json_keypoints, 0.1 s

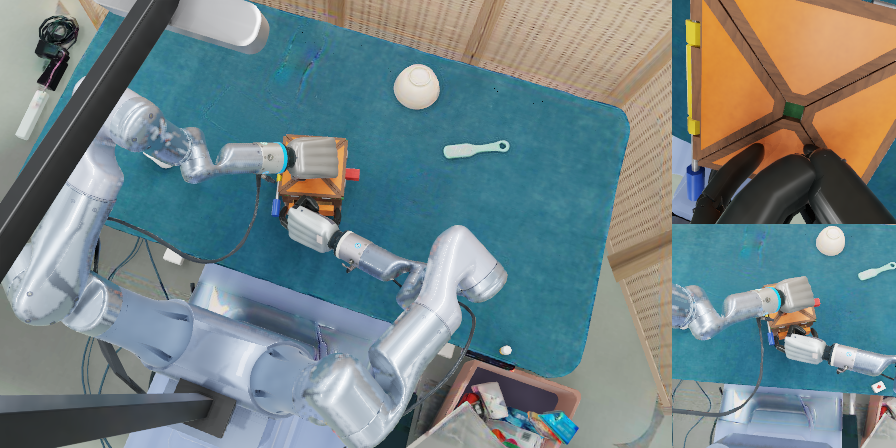R 342 -19 128, 50 16 -85, -30 96 1, 100, tips -30 66 141, -39 152 147, -39 76 93, -50 75 74, -64 75 60. L 399 0 171, -14 5 -99, 47 -87 -11, 28, tips 11 94 121, 34 114 148, 30 72 85, 43 78 70, 57 75 56. Camera 7 -193 1224, 28 10 -95, 34 -94 0
{"right": {"points": [282.4, -38.3, 230.0, 360.1, -76.2, 127.3, 324.5, 38.8, 128.5], "thumb": [-29.5, 65.7, 141.3], "index": [-39.1, 151.6, 147.2], "middle": [-39.1, 75.8, 92.6], "ring": [-50.4, 75.3, 73.7], "little": [-64.1, 74.9, 59.6]}, "left": {"points": [415.8, -6.4, 289.5, 410.4, -21.0, 168.1, 387.7, 20.7, 173.6], "thumb": [11.1, 94.0, 120.9], "index": [33.9, 114.4, 148.3], "middle": [29.7, 71.6, 85.2], "ring": [42.6, 78.5, 69.8], "little": [56.5, 74.9, 56.3]}}

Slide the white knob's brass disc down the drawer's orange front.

{"right": {"points": [255.4, -51.2, 223.2, 330.7, -94.5, 119.2, 298.3, 27.2, 121.3], "thumb": [-29.5, 65.7, 141.2], "index": [-39.1, 151.5, 147.2]}, "left": {"points": [415.9, -6.4, 289.6, 411.7, -22.9, 168.0, 386.8, 22.7, 173.9], "thumb": [10.9, 94.4, 120.2], "index": [33.9, 113.6, 148.1], "ring": [42.5, 78.5, 69.7]}}
